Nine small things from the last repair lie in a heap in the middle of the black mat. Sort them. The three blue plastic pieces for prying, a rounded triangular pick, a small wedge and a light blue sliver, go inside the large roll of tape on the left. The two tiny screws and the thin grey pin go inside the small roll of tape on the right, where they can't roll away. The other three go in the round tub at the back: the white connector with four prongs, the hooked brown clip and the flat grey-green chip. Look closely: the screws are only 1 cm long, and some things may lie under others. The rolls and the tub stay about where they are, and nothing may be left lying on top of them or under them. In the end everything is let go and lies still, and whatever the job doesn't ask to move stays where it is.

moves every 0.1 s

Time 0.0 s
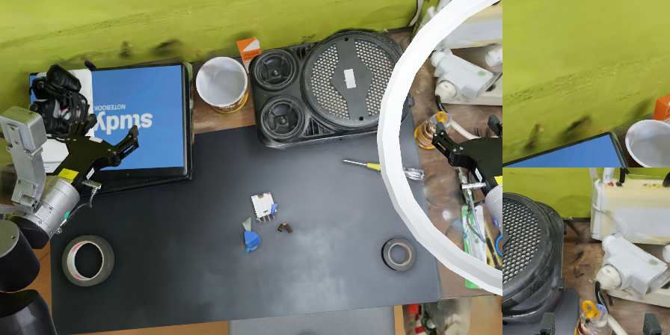C578 R559668296491560580599501511070e580658171 L420664299523557579596500472070e411654174

L503501498500502503461
L506502496499504506461
L514504492498508512472
L520506488497512517490
L527509484495516521500
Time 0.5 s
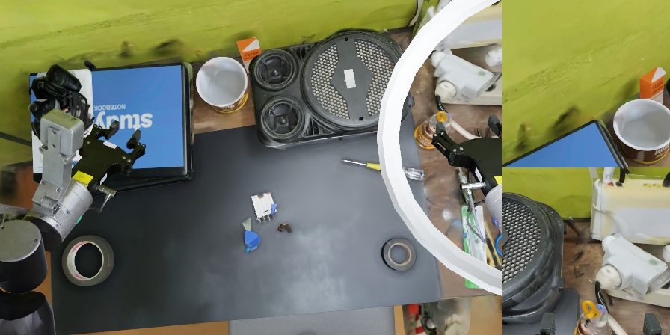C578 R559668296491560580599501511070e580658171 L426666296521564574590517459032e403649175

L529510482494519523500
L530509483495521523500
L528510484495521523500
L528511484494522522500
L528511485495523521500
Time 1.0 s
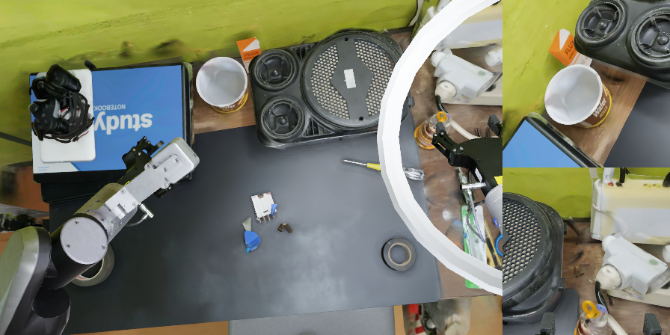C578 R559668296491560580599501511070e580658171 L441673287517580558556541427032e387635186

L526512487495524520500
L527513487494524519500
L525514489494524518500
L526514489493525516500
L526516490493526515500
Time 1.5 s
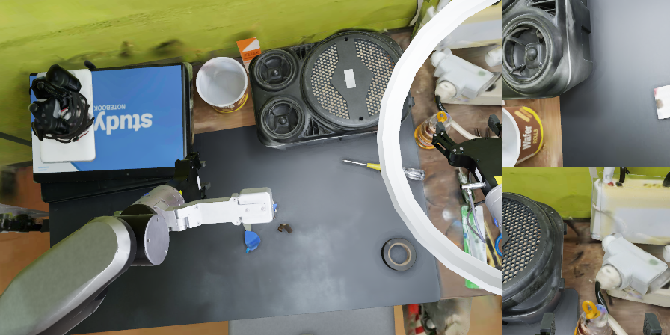C578 R559668296491560580599501511070e580658171 L454680280512590541510540409032e384624205

L527518490493526514500
L527520490493526513500
L527521490492527512500
L526523490491527510500e523488536
L526524491491527509500e525486536
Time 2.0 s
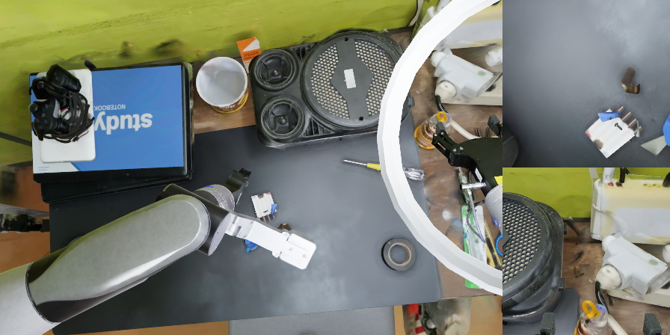C578 R559668296491560580599501511070e580658171 L469693273507598519452520415032e395622224

L523524494492527509500
L526526491491527508500
L523525491491524506500
L520521493492521504500e529490523
L512514496494514503500e520484520
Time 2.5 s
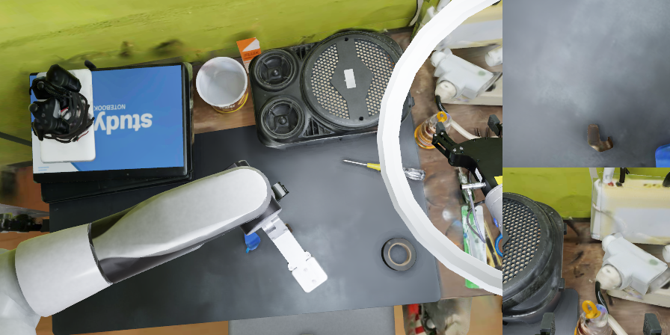C578 R559668296491560580599501511070e580658171 L480705268501600501419502441032e409620236

L506507501498509503500
L503503501499504501500
L501501500
hold
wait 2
L504501492
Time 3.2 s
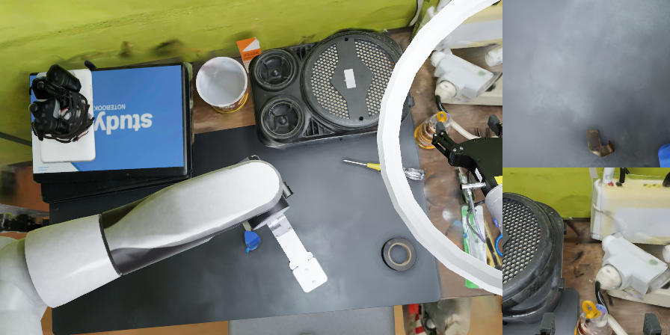C578 R559668296491560580599501511070e580658171 L481706268500600500416500446032e412618239

L508502483500501500500
L513507471500503500500
L516511464500503500500e509495506
L511513474e510491509
L502512494
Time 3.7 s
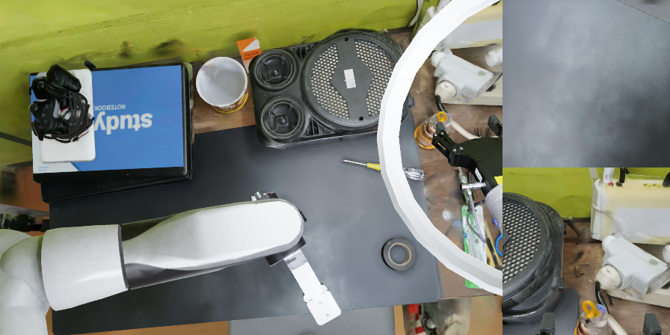C578 R559668296491560580599501511070e580658171 L487710257501600500415500448032e414617240

L499507501
L500503499
hold
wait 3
L500502499
L500502499
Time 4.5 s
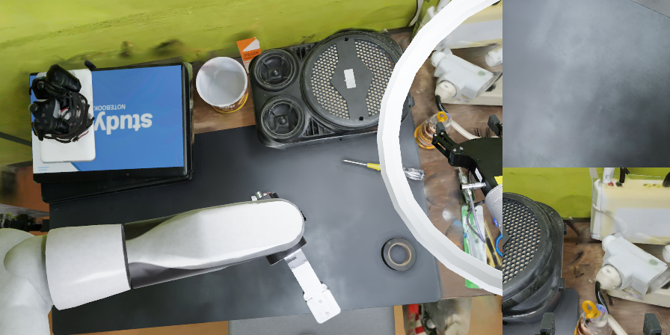C578 R559668296491560580599501511070e580658171 L487712257500600500415500448032e415617241

L500502499
L500502499e505487508
L500503499e506485509
L498500504
L500501502
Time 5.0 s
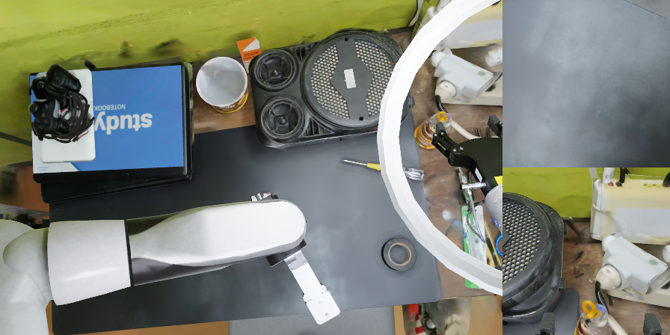C578 R559668296491560580599501511070e580658171 L487713257500600500414500448032e417614242

L500502501
L500502501e505491505
L500502500e505490506
L500500500500500500500
L500500500
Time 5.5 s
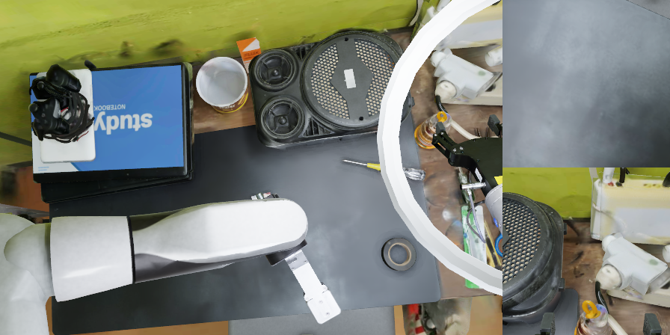C578 R559668296491560580599501511070e580658171 L487714257500600500414500448032e418612244

hold
hold
L499501501500500501495
L498502502501501501495
L498502502501501500494
L498501501500500500494
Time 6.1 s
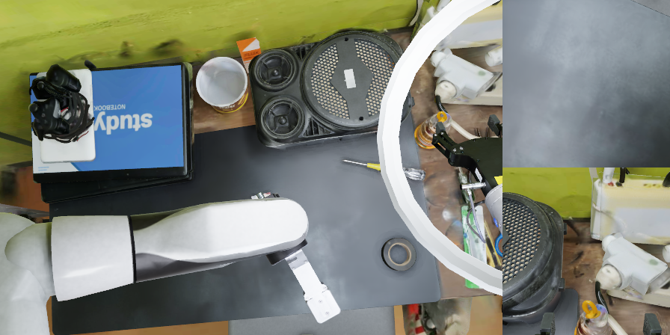C578 R559668296491560580599501511070e580658171 L487714257500600500414500449027e418612244

L498501501500500500494
L499501501500500500494
L499501500500500500494
L499501500500500501494
L499500500500500501494
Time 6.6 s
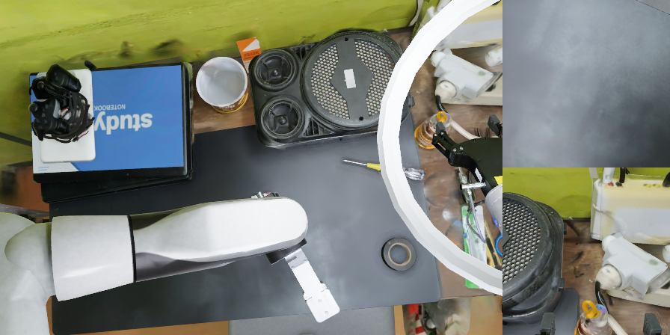C578 R559668296491560580599501511070e580658171 L487714257500600500414500449019e418611244

L499500500500500500495
L499500500500500500495
L499492500500499500507
L499484500
L500480501e499481506
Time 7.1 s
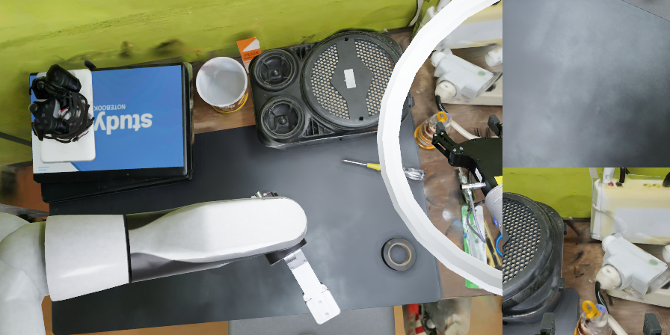C578 R559668296491560580599501511070e580658171 L487712257500600500414500448019e417610244

L501481501e500479506
L500488503
L500496501
hold
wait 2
L498492501
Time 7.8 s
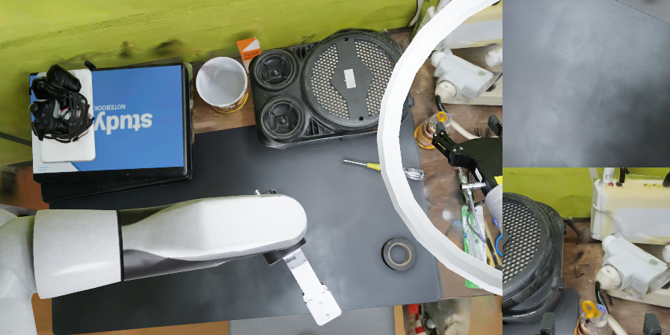C578 R559668296491560580599501511070e580658171 L487707258500600500414500448019e417605246

L496485504
L485478519502497499500
L475474530503495499500
L466472540503493499500e474471493
L464471544504492498500e475470491
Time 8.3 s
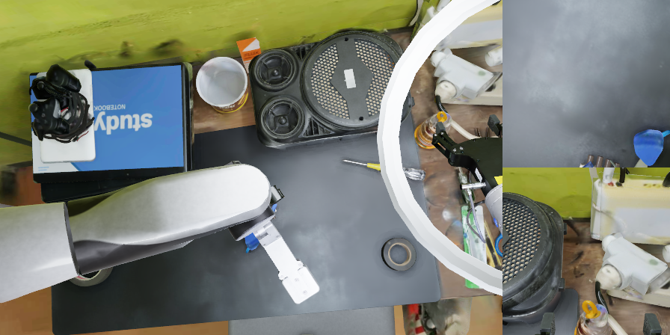C578 R559668296491560580599501511070e580658171 L476695269501600502418502443019e409596244

L464474554505491498500
L469478555505492498500
L477484560505492498500
L483489562505492498500
L490494564506493498500
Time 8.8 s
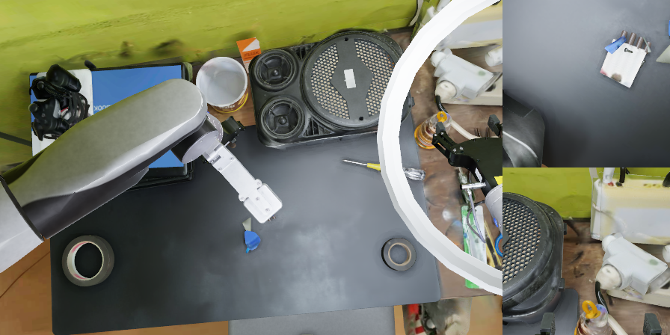C578 R559668296491560580599501511070e580658171 L462687295504599510426509434019e404590242

L496499564506494497500
L498502563505494497500
L498503562505493497500
L500513548504495498500
L500523535503497498500
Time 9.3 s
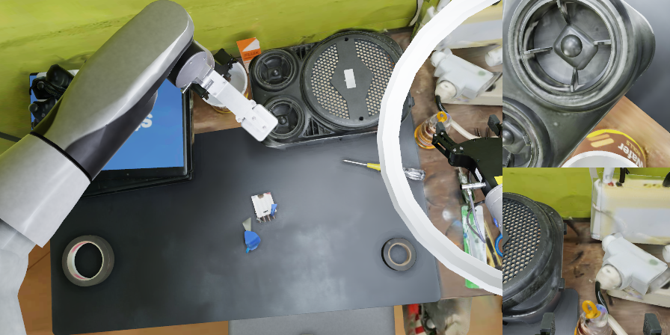C578 R559668296491560580599501511070e580658171 L460688326507598520434519428019e419596248

L500528518
L500527506
L501525500
L500524499
L500520499
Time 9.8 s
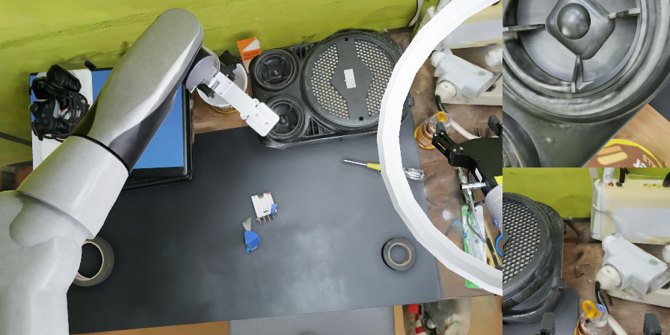C578 R559668296491560580599501511070e580658171 L459701331508597522435521427019e429605249

L500517499
L500509500500499500514
L500504499500499500511
L501501500500500500507
hold
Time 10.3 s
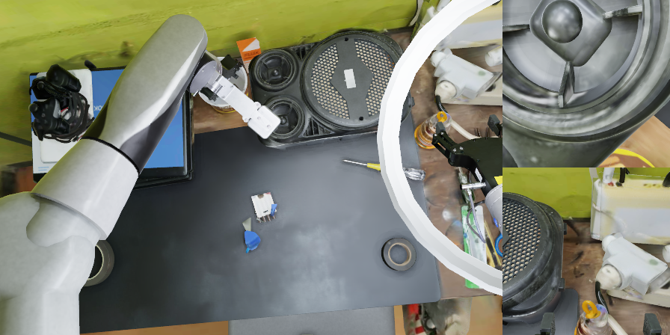C578 R559668296491560580599501511070e580658171 L459705330507597521435521427029e431608249

hold
hold
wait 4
L500493500
L500486500
L499470501
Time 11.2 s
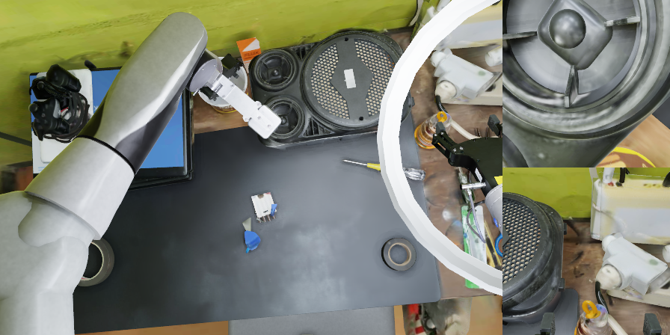C578 R559668296491560580599501511070e580658171 L460702330507598521435520427029e428605248

L498458501
L499457487499497500500
L500462471498495500500
L502478454496495500495
L501491445495494500495
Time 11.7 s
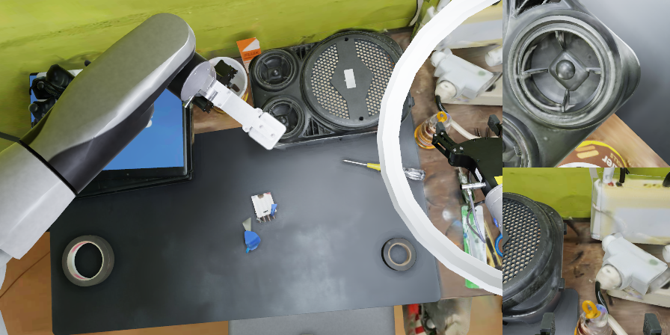C578 R559668296491560580599501511070e580658171 L461686316505598517441517421027e413594246

L502499439494493500494
L501500439494493501494
L503507440494492501494
L504513441494490501495
L504524444494489501500
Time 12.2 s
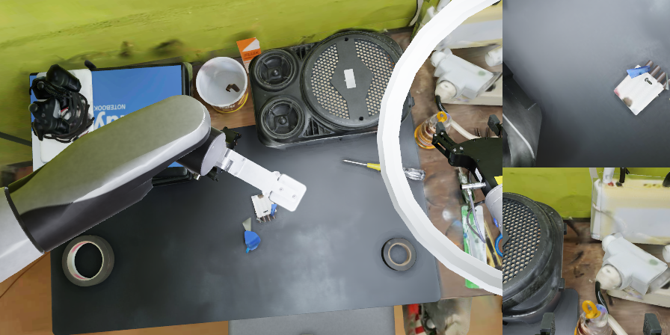C578 R559668296491560580599501511070e580658171 L463690286502600508455508411019e402594240

L505532447494488501500
L505536455494488501500
L506536463495490501500
L506526476497493500500
L505517484497496500500
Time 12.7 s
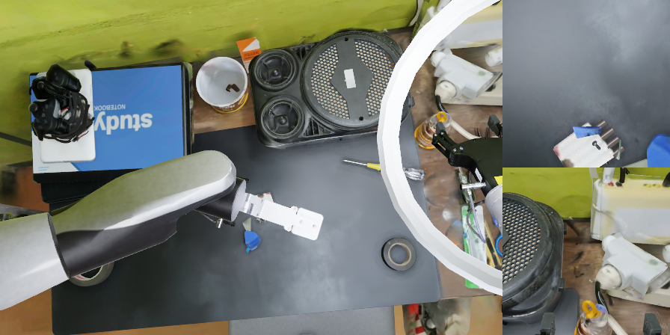C578 R559668296491560580599501511070e580658171 L466706269500600501471501404019e403604238

L502507494
L501502498
hold
hold
L506500499500497500514
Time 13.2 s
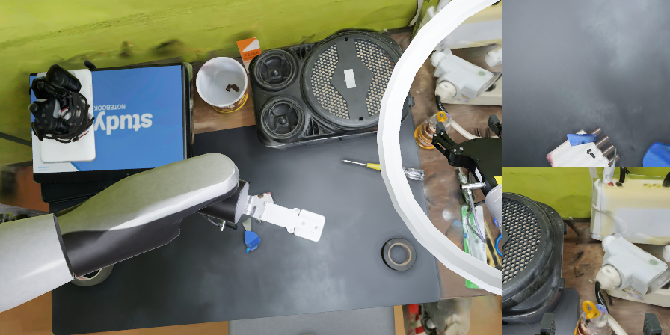C578 R559668296491560580599501511070e580658171 L467707268500600500473500404020e404606239

L512499498500495500514
L526500496500492500510
L535500495501488499500
L535504493500489499500
L527509494499491499500
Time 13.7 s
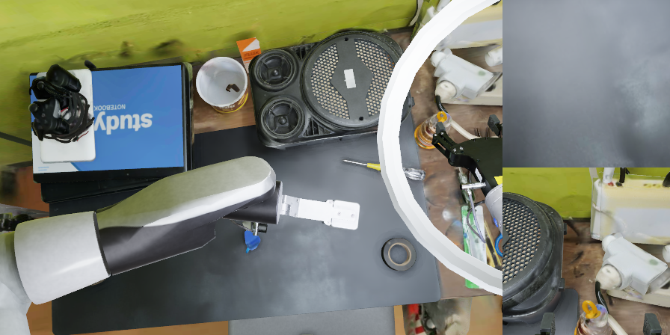C578 R559668296491560580599501511070e580658171 L480708266500600501490501400031e411612241

L515511497500496500500
L505510497
L500505499
L499502500
hold
